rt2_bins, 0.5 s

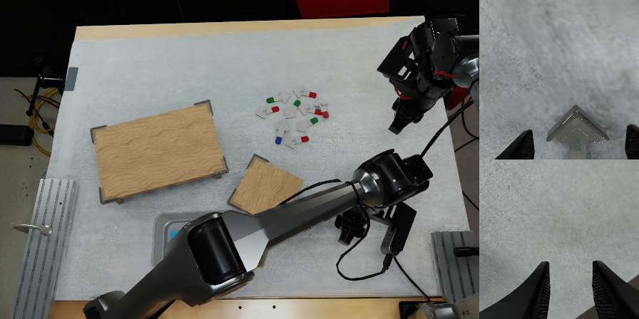R 389 -266 123, 11 -5 -99, 78 -62 12, 29. L 206 -161 35, 1 -1 -100, -88 47 -2, 60. Camera 18 48 837, 36 2 -93, -1 -100 -2

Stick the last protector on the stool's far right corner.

0 128 128 128 128 128 128 181 128 128 125 128 128 128 101
